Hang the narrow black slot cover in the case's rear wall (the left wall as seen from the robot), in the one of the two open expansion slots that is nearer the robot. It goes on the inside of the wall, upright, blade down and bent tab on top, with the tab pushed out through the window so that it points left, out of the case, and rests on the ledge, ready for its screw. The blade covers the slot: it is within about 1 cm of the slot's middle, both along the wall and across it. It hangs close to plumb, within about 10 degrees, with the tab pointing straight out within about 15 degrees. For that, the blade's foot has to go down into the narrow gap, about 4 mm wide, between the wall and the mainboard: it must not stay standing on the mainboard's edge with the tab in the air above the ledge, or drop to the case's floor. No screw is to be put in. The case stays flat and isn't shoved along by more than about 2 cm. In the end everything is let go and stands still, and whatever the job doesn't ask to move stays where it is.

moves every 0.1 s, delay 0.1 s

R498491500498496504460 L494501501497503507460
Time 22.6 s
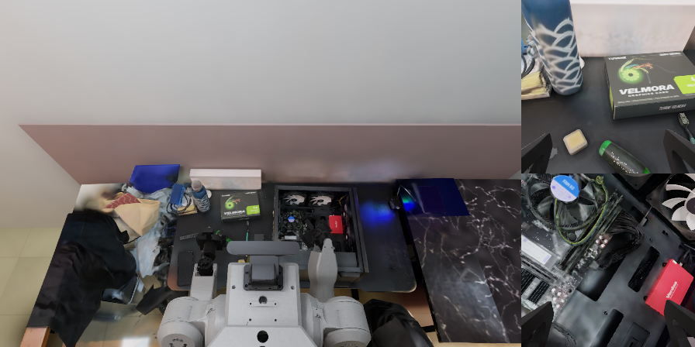C558 R560839380498584555580469551089e549832251 L442838381502540592600498499089e443823223

R495482500496491509460 L489501503494507514460
R498474503497490509470e512504527 L484500505493510518470
R502472505497490508490e510504530 L483496507495510518490
R495474504496490510500 L485497506494510517500
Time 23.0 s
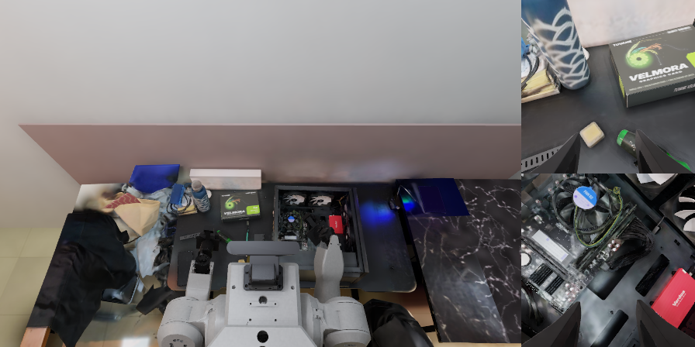C558 R559833379483586548576480562044e554832256 L437840382502548588598515490044e433823226

R493475504497490510500 L485500505493510517500
R498476503497490509500 L485500506492511516500
R498478502496490510500 L482500506492511516500
R497478501495488510500e585488516 L481501507491511515500
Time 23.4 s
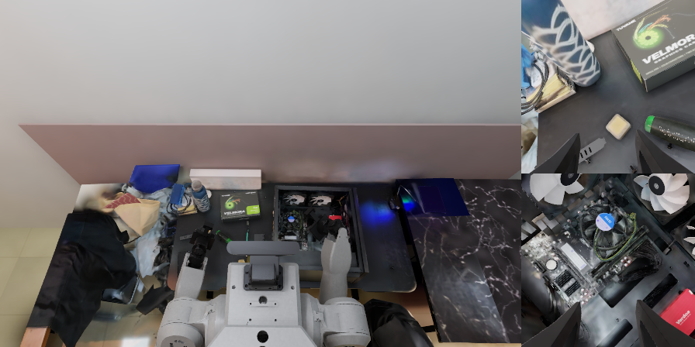C558 R556824380466584542569492572044e563833265 L431840383501558582591533475044e414821232

R497476500495487511500e590482519 L481503506490511515500
R495473500494485513500e584478522 L480504506489511515500
R495470501494485514500e577476525 L479505506488512515500
R496471501494485514500e566476526 L478506507487512514500
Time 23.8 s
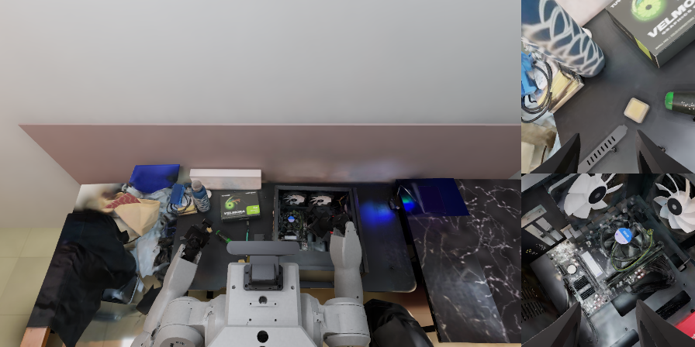C558 R553818380452581532559504580044e584829269 L425841385501569573580543458044e394815242

R497472501494485514500e555478525 L476507507486513514500e445468539
R497475502495486513500e541481523 L475507507485514514500e447465542
R499479504497489511500 L475507508485513513500e450462543
R496483503497490511500 L476508508484513512500e453460545
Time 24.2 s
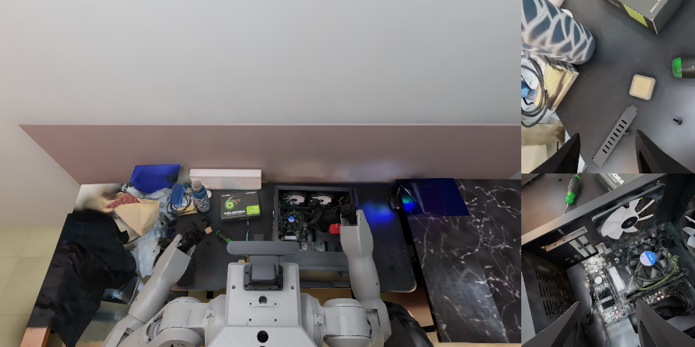C558 R551808380432572516540519590044e602822278 L419846386501582557564543436044e375803256

R492484501497490512500e516489514 L477508507484513512500e459460546
R494486501497490511500e518488513 L476507508484513511500e466462545
R498485502498491510500 L477506509485512509500e473466543
R497486503498491510500 L480507509484512507500e481472541
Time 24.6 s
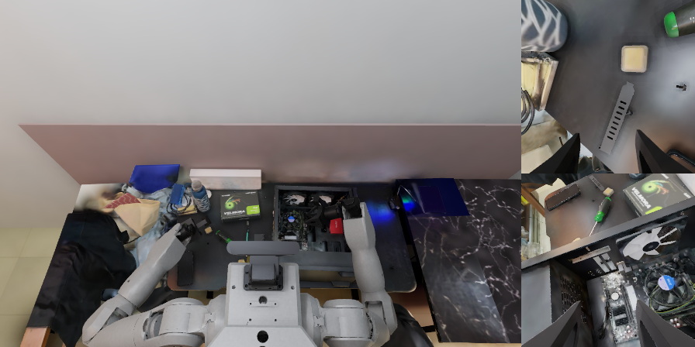C558 R548803380421561503525527593044e607819283 L414850386500592540550535421044e364793269

R492487501497490512500e510492513 L482509507483512506500e487478541
R492489501497490512500e511491512 L484511507481512506500e494484541
R497489503498492511500 L484513507480512506500e499489542
R498491503499494509500 L486515507483510505500e504496535
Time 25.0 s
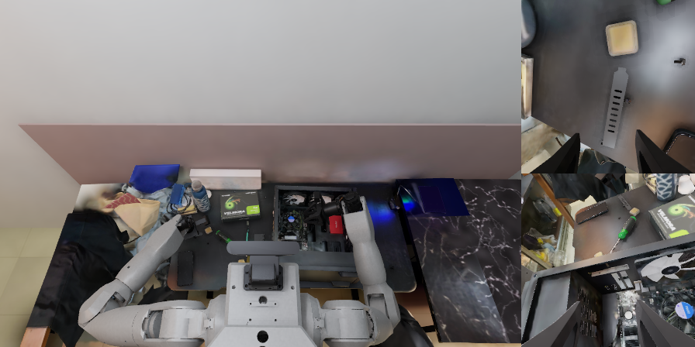C558 R545799380413548490507533594044e610816288 L411855386499598521538520410044e361788280

R497493501499495507500e512491506 L487516507486507504500e506501528
R497495500499496505500e517488504 L489514507491504503500e507505519
R502497501499498502500 L496510506495503501500
R504494502 L500509500496502500500
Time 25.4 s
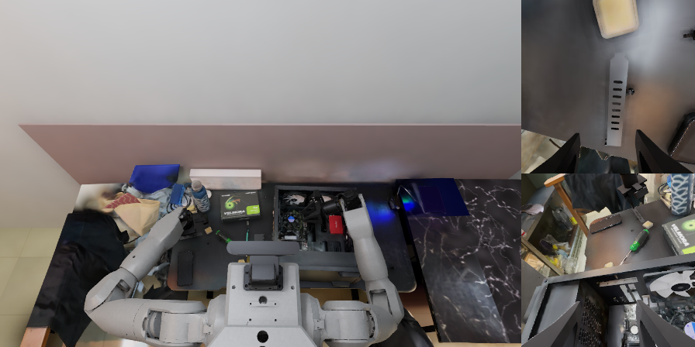C558 R543798380410541483498535594044e613813290 L407861388495600506530507405044e363788289

R500495501499498503500e515489503 L499509498496502500500
R498495500499498504500e519485503 L497508500497502501500
R503497501 L496507500497502501500
R504495502500499501500 L497508500497502501500e507508501
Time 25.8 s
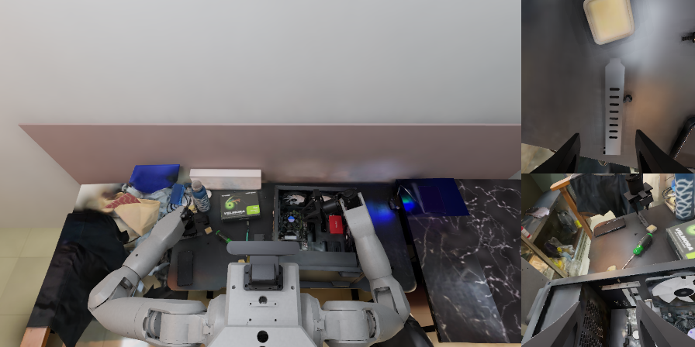C558 R543797380409538481495536593044e618810291 L407864388496600501528502404044e364790291

R501496501e515487503 L498505499e506508499
R499497500e514488501 L500504499
R504498500 L500504496
R504496501 L498503496
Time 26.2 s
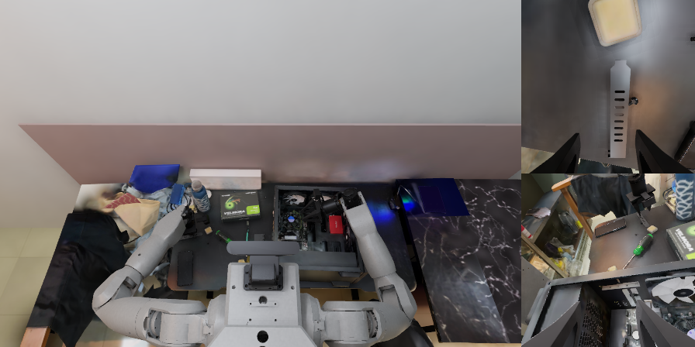C558 R543797380409537480495536593044e622806291 L407865389495600500527501404044e366792292

R498499499 L498502497
R497501498 L497502497
L498501497
L499501498
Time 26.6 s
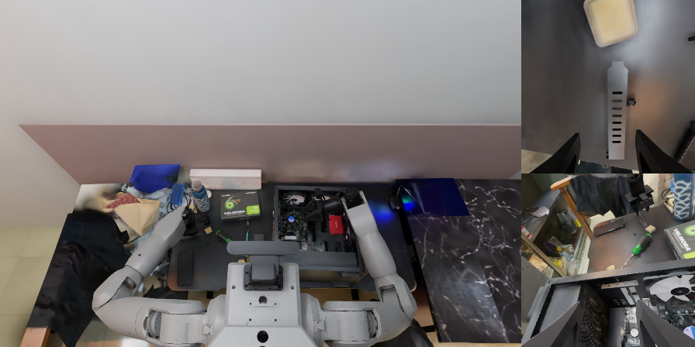C558 R543796380409537480494536593044e622806292 L407865389495600500526501404044e366792292

hold
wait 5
L499502499
L499505498
L499506497
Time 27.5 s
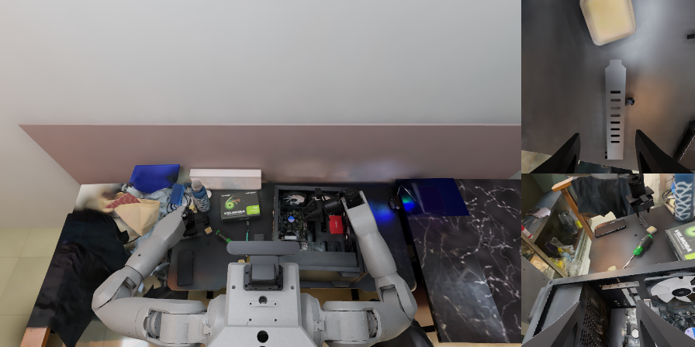C558 R543796380409537480494536593044e622806292 L407866388495600499526501403044e366792292

L498506497
L498507497500499499500
L499506497e505508494
L499506497e506509494
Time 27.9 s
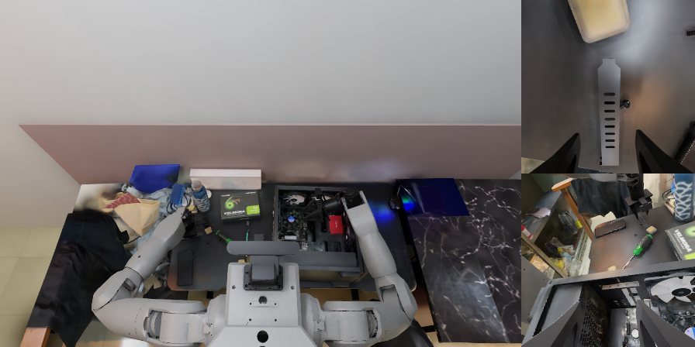C558 R543796380409537480494536593044e622806292 L405868387495600499527500404044e366793290

L500508497
L504509495
L502509497
L501508499
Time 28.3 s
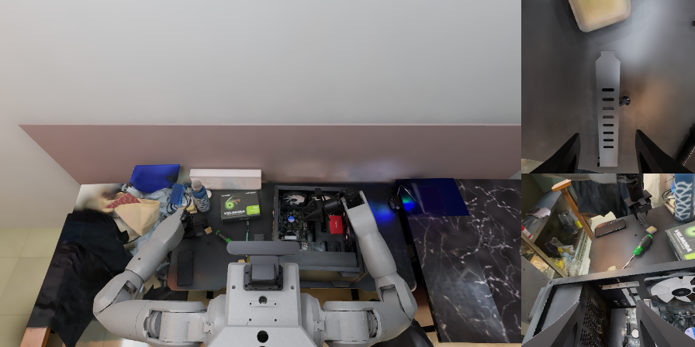C558 R543796380409537480494536593044e622806292 L405870386495600499527500404044e367794288

L501507500
L502507499
L502508500e508510497
L501508500e509511497
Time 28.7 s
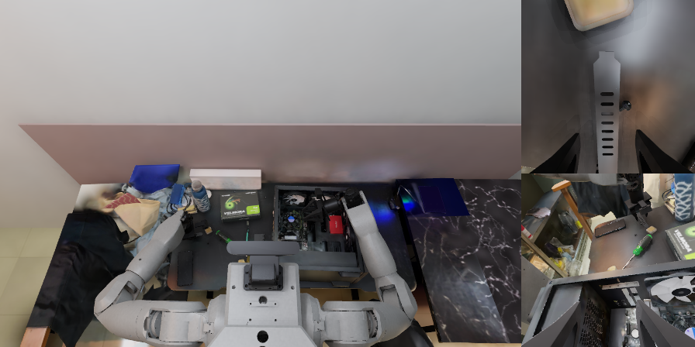C558 R543796380409537480494536593044e622806292 L404873386495600499527501404044e368796288

L503510499
L503509498
L502508499
L501507500
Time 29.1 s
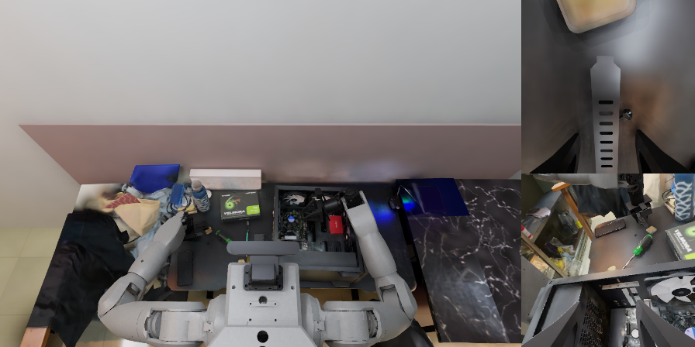C558 R543796380409537480494536593044e622806292 L404875386496600499527500404044e370798287

L502508501
L500500500
hold
hold
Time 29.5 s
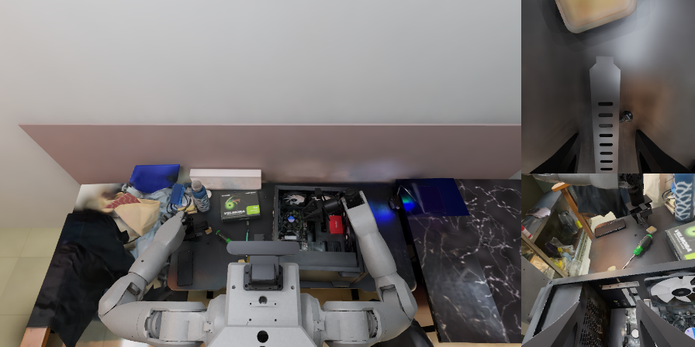C558 R543796380409537480494536593044e622806292 L404875386496600499527500404044e370798287

L501502500
L501502500
L501501500500500500460
L500501500500500500460
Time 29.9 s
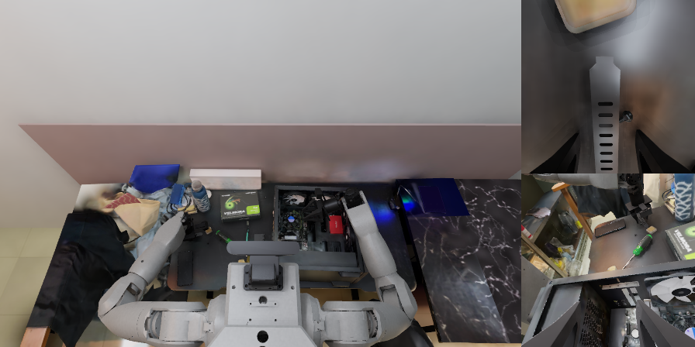C558 R543796380409537480494536593044e622806292 L405875385496600499527500404037e370798287

L499501501500500500470
L499501501500500500483
L499501501500500500483
L499501501500500500483
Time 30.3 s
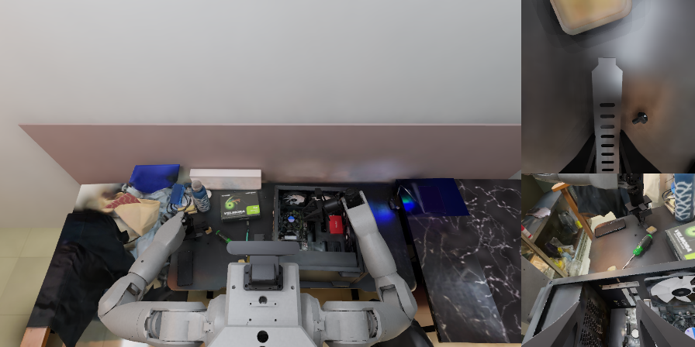C558 R543796380409537480494536593044e623806292 L405875385496600498527500404018e370798286

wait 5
R500500500496501500500 L500486502505500499490
R499500500492503499500 L500471503511500498490
R499500500492504498500e515486501 L502466497511500497490
R499500501492504498500e520482502 L500465495511500497490
R504500500491503496500 L502465496511500497490
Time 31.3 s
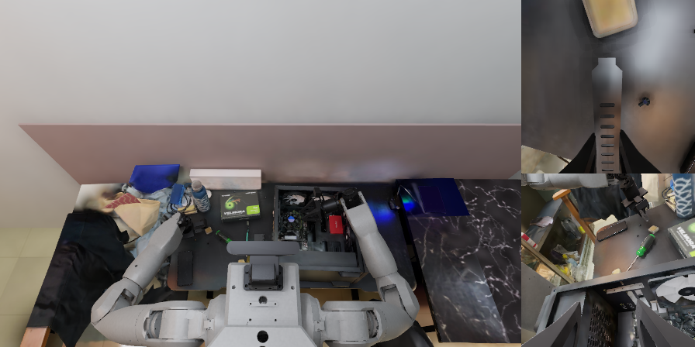C558 R542797380409535480498545589044e624804292 L405865388499599514527514405018e366795280

R503496502492503497500 L503472493509500497490
R499497502491504498500 L505471494510501496490e497498474
R498499500490504498500e514485502 L507468496512501496490e500501471
R498500499492503499500e518481502 L507475495510500497490
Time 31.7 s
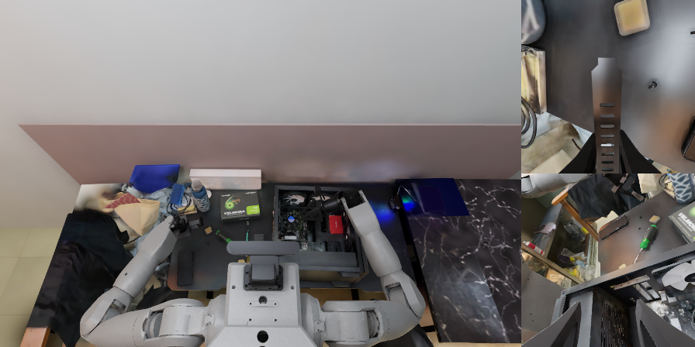C558 R542796380409536480504556582044e629800292 L404851388502595531529529409018e363791271

R503499500492503497500 L512477493510501496490
R504496503491505496500 L513473495512500494490
R500497501493503498500e525467507 L508480496509500496490
R502500500491503496500e533453510 L513480495510501495490
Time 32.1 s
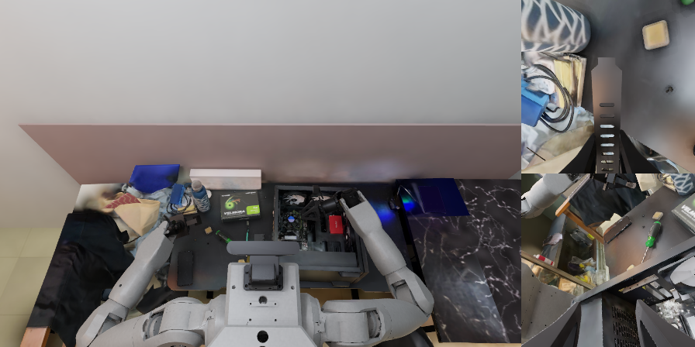C558 R540798379409535479509568572044e636791294 L406838389506586550531546417018e364792261

R505495504490505496500 L516473497513501494490
R506491505494504497500 L510481497509499496490
R505493504494503497500e518463510 L515484496509500495490e516515481
R501495502491504497500e517460512 L516475499514500494490e521518477
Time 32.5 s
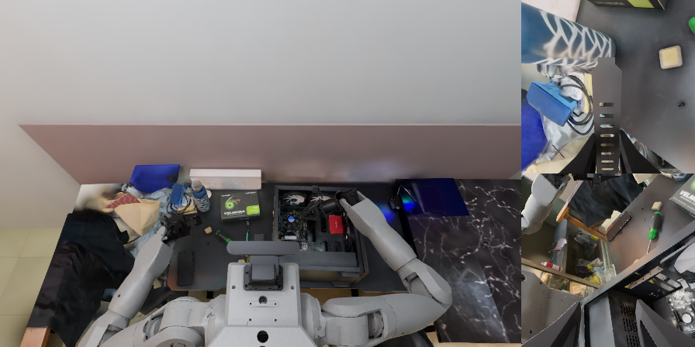C558 R541796380409536480515575565044e644778297 L410830389510578562533556424018e367795254

R499500500486505496500e518455514 L517469501517499492490
R501492504486507496500e517450516 L523472498515500492490
R500489506485509496500e517448515 L523474499516499492490
R496491504483511496500e515452513 L523473501517499492490
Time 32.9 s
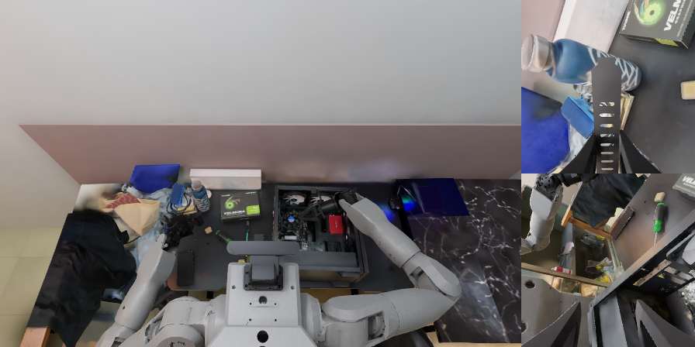C558 R540797379409535479519582555044e648769300 L416818390515560579540569440018e376802245

R486492502485515498500e513460507 L525474501516500492490
R477492501487519500500e511468501 L526475502516500492490
R470489500493521502500e510476497 L527475503516500492490
R467489498498520504500e507486494 L529478502516500491490
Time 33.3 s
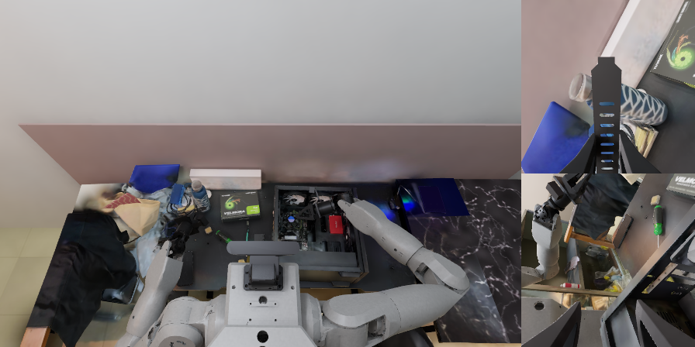C558 R535797380407534488526587541044e651761301 L425807392519537591548577459018e387810240

R468490496502517505500 L531478503517500491490
R473493494504513505500 L532479503516501491490
R477498494504512504500 L534480504516501491490
R479500494503512504500 L533480505516501491490
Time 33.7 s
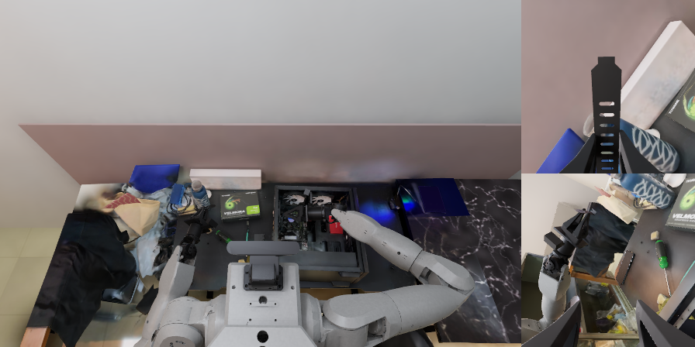C558 R523793380405528512530588538044e652758299 L438799393522512597558578477018e400817237

R486499495501506503500 L521488504510501494490
R486499495501506503500 L520492504509501495490
R484499499503510503500 L527488505513501494490
R485497496503507503500 L525491504509502494490
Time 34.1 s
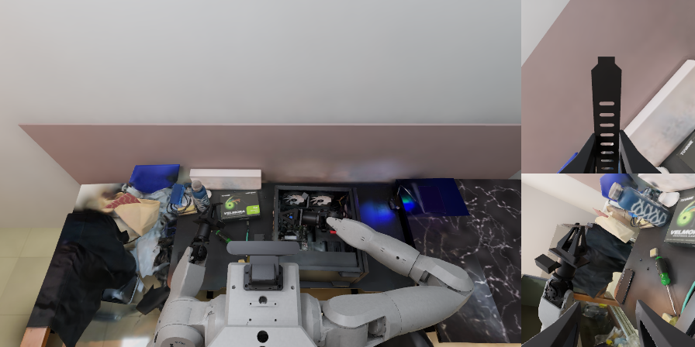C558 R518793380407524527532587537044e652760298 L447794394522492597565576492018e410821237

R484499493502506504500 L527493504508502493490
R484498498503509504500 L528490505512501493490
R486500497502507503500e494516498 L527492505510502495490
R484499493502506503500e493519498 L528493505510502494490
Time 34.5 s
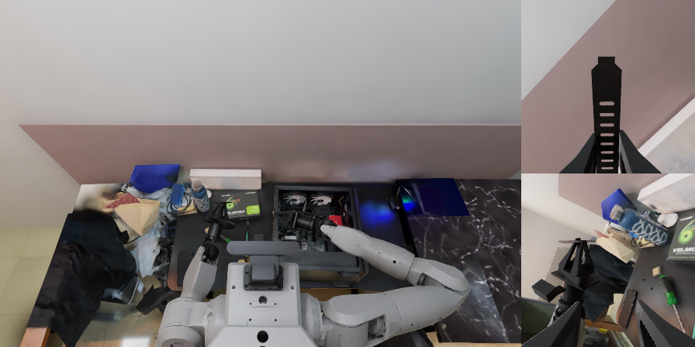C558 R513792380410518539533588536044e651764298 L459791395523476594572570501018e418825240

R484499496503510504500 L530490505513501494490
R486500495502508503500 L526491505510501495490
R483498493503507504500 L514497504500506485490
R483497497504511504500 L502497503495511476490
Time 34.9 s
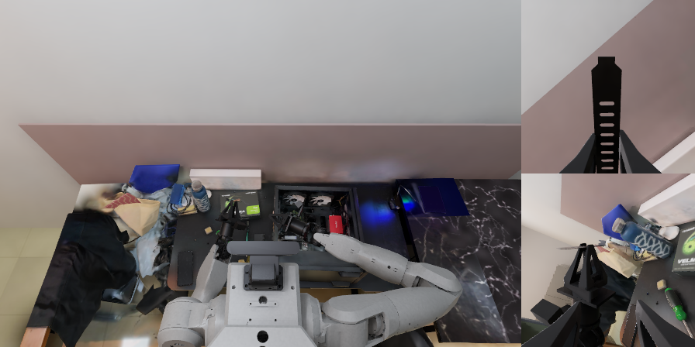C558 R508792379414513550533588535044e648770297 L470789396522462590579561507018e427828244

R480497496504512505500 L499497501493515468490
R483499493502506504500 L501498500495511478490
R485498495503506504500 L501499500494511476490
R493498499502505502500 L502499500495509482490
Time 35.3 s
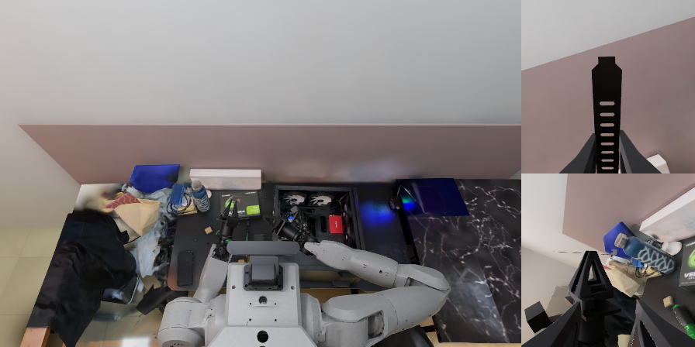C558 R503792378423506563534587534044e643779299 L469789396523462589596524486018e432829243

R488496498503507503500 L501498500494511476490
R490497496502505502500 L502498500496509481490
R485498495502507504500 L501497500495511475490
R490498497502505502500 L501497499496509481490
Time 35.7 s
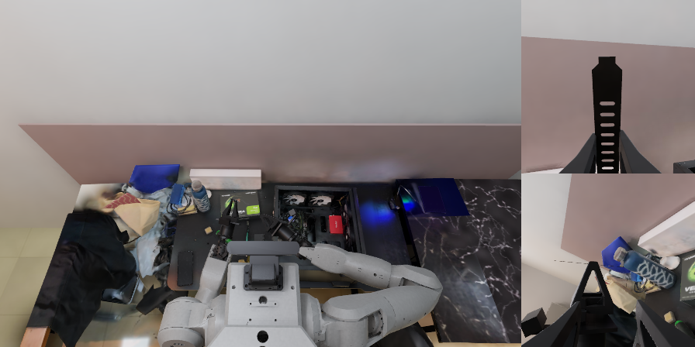C558 R500791378428502570535587534044e640783300 L470789397522462590596495474018e435829243

R487497497503507503500 L500498499494511476490
R491497498502504502500 L501498499496509482490
R487497497502507504500e481524499 L501497500495511475490
R490498498502505503500e486519497 L502497500496509481490
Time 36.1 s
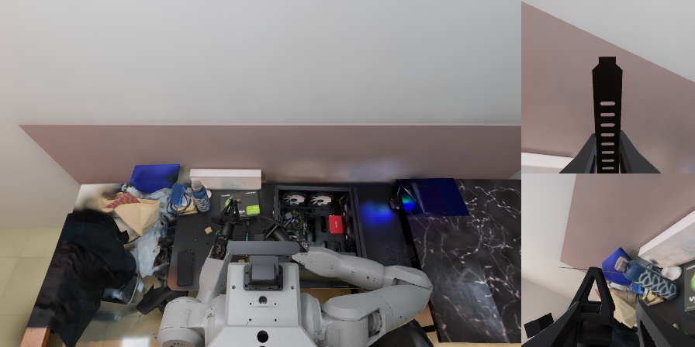C558 R497790378435498576536587533044e635790301 L469789396522461590585463463018e438829242

R487498496502507504500 L501497500494512473490
R485497497504510504500 L501497499493516467490
R489498499503507503500 L500496499495512473490
R485497497502506504500e473530491 L501496499494512472490
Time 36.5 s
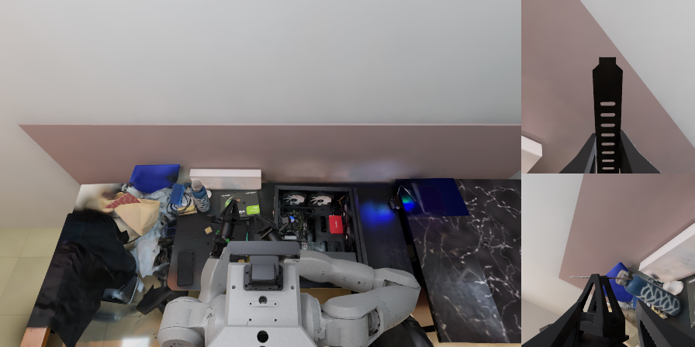C558 R492789377445491583535588533044e625800300 L469789397522462590553428456018e445830241

R488499499503511504500e465536483 L501497499492517462490
R483500498504514506500e453545480 L500495499490519455490e519500499
R476500494503512507500 L501495499490519455490e515499500
R481498501502509505500 L500496499493514468490
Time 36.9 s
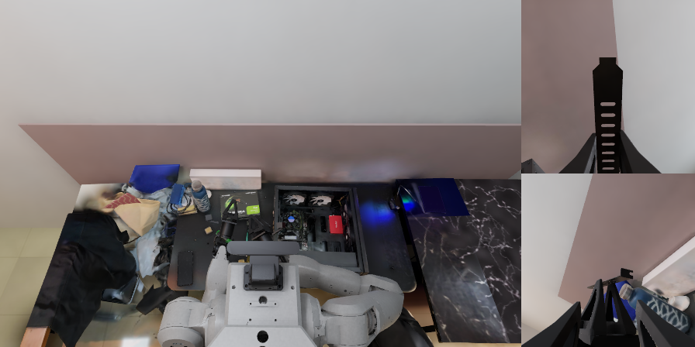C558 R488789377457486589537587532044e615810296 L469789397522462590504408460018e451829241

R487496507502506503500e463527481 L499495499497509480490
R493493510503505502500e469523477 L499495500499504489490e493501502
R494499507501504502500e472520475 L499496500500503492490e485501502
R489506500499501501500 L499496499500503494490
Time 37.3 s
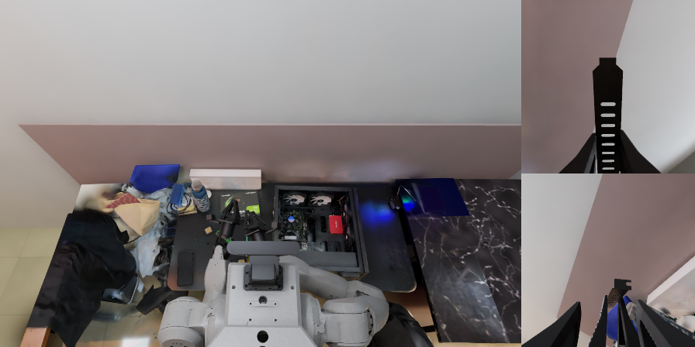C558 R484787380467481593536588531044e601820291 L471789396523462590473409468018e453829240

R493500503500502501500 L497496500500502495490
R496495508502503501500e478512487 L498496500500502494490
R496494508502503501500e478511488 L499495500500502493490e491501502
R496499502 L499495500501501496490e490501502
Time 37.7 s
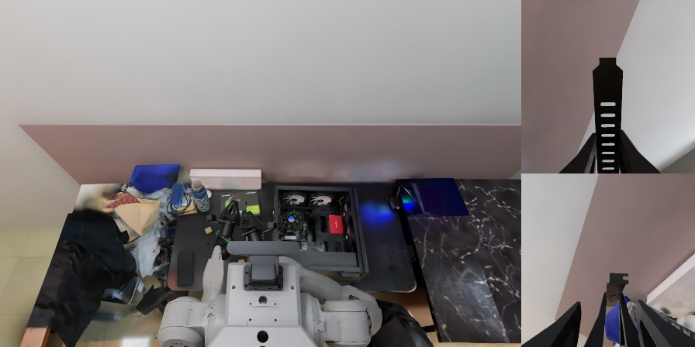C558 R483785383471479593536588531044e595824287 L469789396522462590464411471018e450829240

R495503497 L499496500
L497496500
L498495500
L498495500
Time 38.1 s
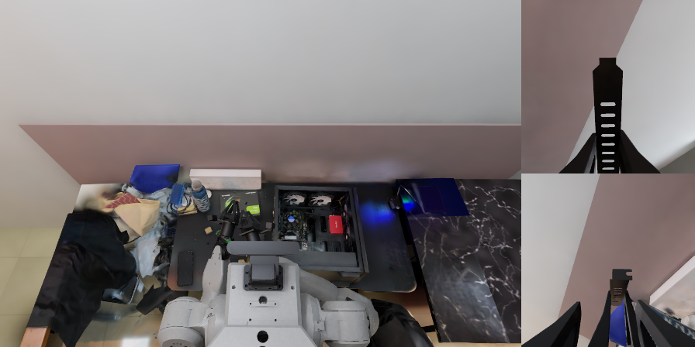C558 R481787382470480593535589530044e592825286 L470789396523462590464411471018e448829240

L499496500
L500498500
hold
hold
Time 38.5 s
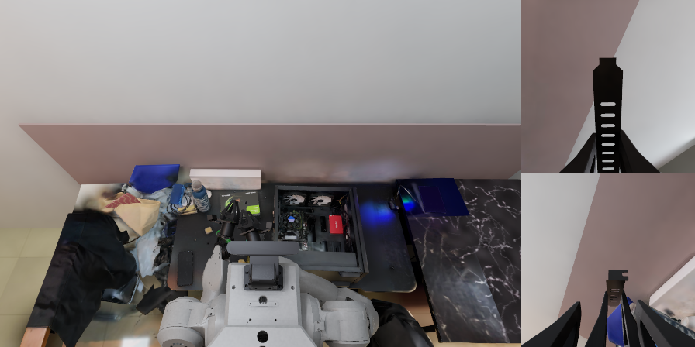C558 R481787382470480593535588531044e592825286 L470789396523461589464412471018e448829241

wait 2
R497501506
R495501511499500499500
R494502513e483506497
R494497511e482507493
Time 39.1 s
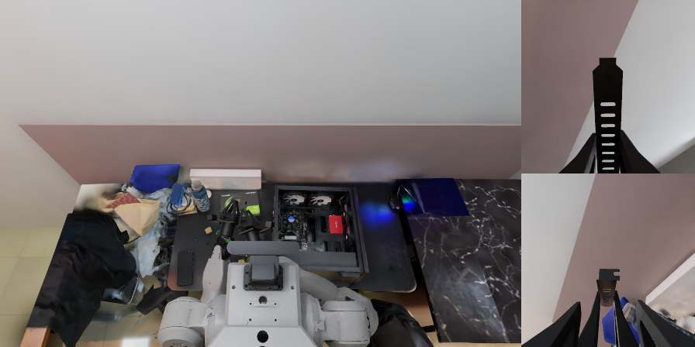C558 R480788384470481593538588530044e591825286 L470789396523461589464412470018e448829241

R495498507499501501500
R492505502
R495502505
R496501506
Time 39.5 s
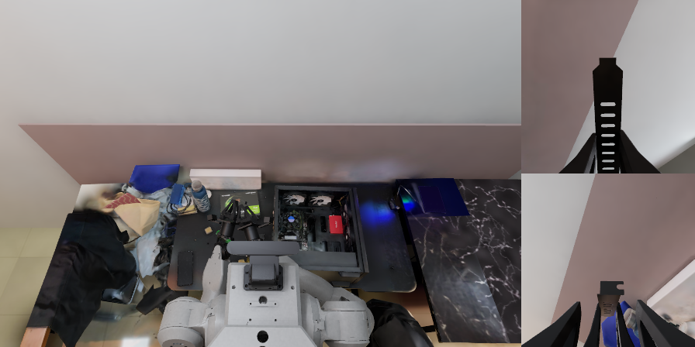C558 R479787388471481594538588529044e586827286 L470789396523461589464412470018e448829241

R496500505499500500500e490504497
R497499503e491503495
R498499501
R497502498
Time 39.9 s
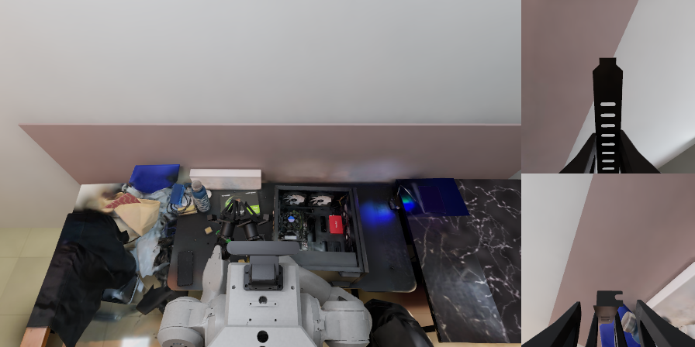C558 R478787391472482594538588528044e583828286 L470789396523461589464412470018e448829241

R498502498
R499501498
hold
hold
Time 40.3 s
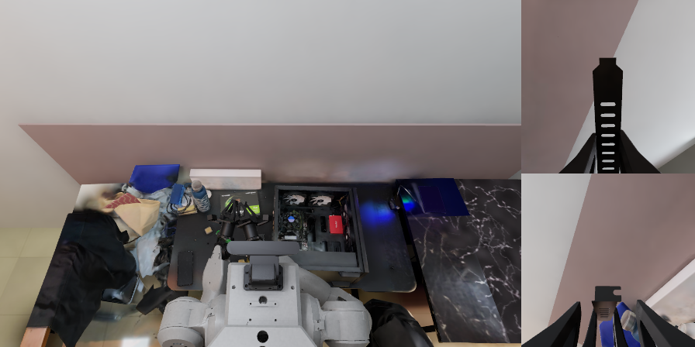C558 R478788390471482594538588528044e583828285 L470789396523461589464412470018e448829241

hold
R499500500500500500460
R500500500500500500460
R500499500500500500471
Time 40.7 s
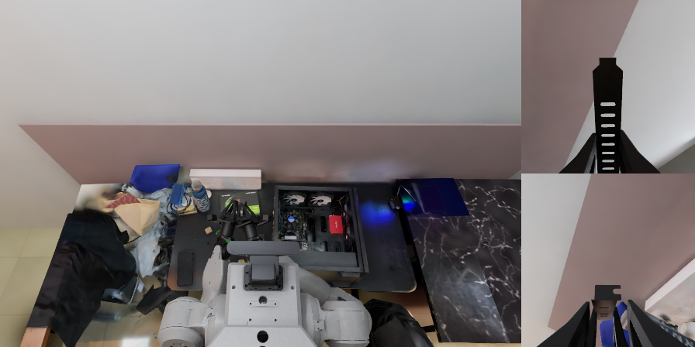C558 R478787390471482594538588528024e583828285 L470789396523461589464412470018e448829241

R500500500500500500484
R500501500500500500484
R500500500500500500484
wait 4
L500500500500500500528
L499500500500500500528
L500500500500500500523
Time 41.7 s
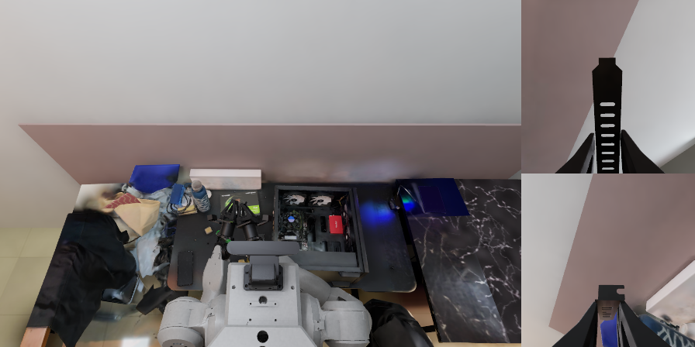C558 R478787390471482594538588529018e583828285 L470789396523461589464412470030e448829241

L500500500500500500505
hold
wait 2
L499502497
L498503493
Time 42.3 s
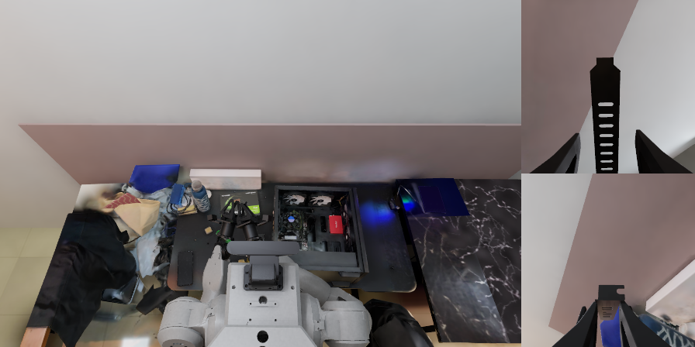C558 R478787390471482594538588529018e583828285 L470789396522461589464412470044e448829240

R505501499501498498490 L495507487
R510501498501497497490 L494511481
R520503497503494493490 L489515480
R519503497503494494490 L492510487e488495485
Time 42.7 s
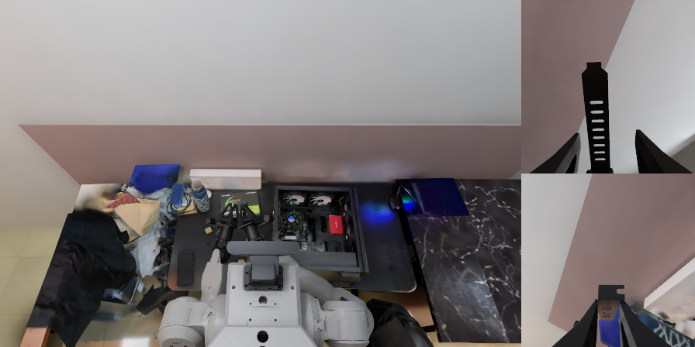C558 R479788389467482593539587531017e588827285 L467790391522460589464412469044e447828236

R525504498503494492490e539486494 L490510488
R520503499502495494490e529489493 L494505492
R512499498502497497490 L497503495
R515505495502494494490 L491508494
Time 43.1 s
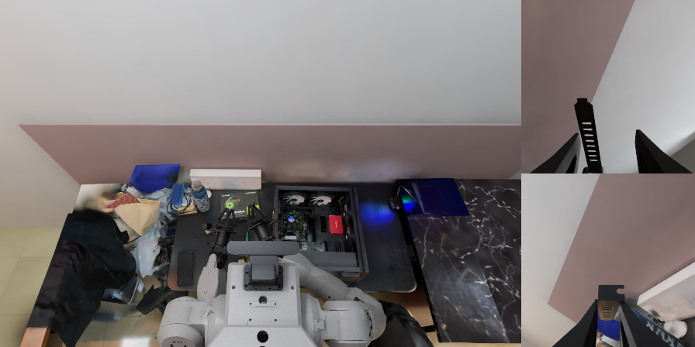C558 R488789389459481589545581538017e602821284 L464793387522460589464412469044e443826231

R514503495502494494490 L491506495
R525504496504493492490 L485511492
R520503499503495494490 L491508494
R522503496504493492490 L489509495
